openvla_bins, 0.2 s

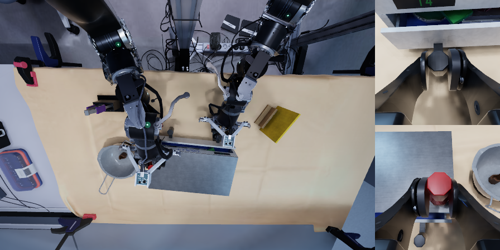R -105 120 470, -9 63 77, -99 -12 -2, 22. L 115 44 551, -9 66 74, -99 -11 -2, 21. Camera 553, -2 32 -95

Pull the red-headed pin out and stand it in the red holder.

128 128 128 128 128 128 20 128 130 129 128 128 128 21
